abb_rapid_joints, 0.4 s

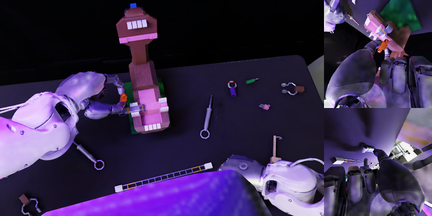R joints 13 -69 41 113 -115 -2 15, 252 -130 40, -22 49 -84, -91 -41 0, 32, tips -49 -71 195, -47 -115 200, -27 -77 97, -7 -80 92, 12 -87 82. L joints 121 -40 -54 103 -49 -29 -4, 490 73 198, 6 -58 -81, 100 4 5, 18, tips -45 78 187, -44 111 194, -27 81 96, -7 82 90, 12 88 79. Camera 173 13 798, 42 -6 -91, -13 -99 0
T_ROB_R: MoveAbsJ [12.8,-69.2,40.9,112.7,-115.3,-1.5,14.5], vmax, fine, tool0;
T_ROB_R: g_MoveTo 32.3;
T_ROB_R: Set_thumb [-49.2,-71.4,195.2];
T_ROB_R: Set_index [-46.6,-115.0,199.9];
T_ROB_R: Set_middle [-27.4,-77.1,97.1];
T_ROB_R: Set_ring [-7.2,-79.7,92.2];
T_ROB_R: Set_little [11.9,-86.8,81.8];
T_ROB_L: MoveAbsJ [120.9,-40.0,-53.5,102.6,-49.4,-28.9,-4.2], vmax, fine, tool0;
T_ROB_L: g_MoveTo 18.2;
T_ROB_L: Set_thumb [-45.4,77.7,187.4];
T_ROB_L: Set_index [-44.1,111.5,193.5];
T_ROB_L: Set_middle [-26.7,80.8,96.2];
T_ROB_L: Set_ring [-7.1,82.0,89.5];
T_ROB_L: Set_little [12.1,88.2,79.0];

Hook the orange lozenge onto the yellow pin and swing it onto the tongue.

T_ROB_R: g_MoveTo 33.7;
T_ROB_R: Set_thumb [-49.0,-71.9,195.1];
T_ROB_R: Set_index [-46.3,-114.2,199.7];
T_ROB_L: MoveAbsJ [116.7,-40.2,-50.7,102.5,-46.6,-32.6,-2.6], vmax, fine, tool0;
T_ROB_L: g_MoveTo 1.8;
T_ROB_L: Set_middle [-26.6,80.8,96.3];
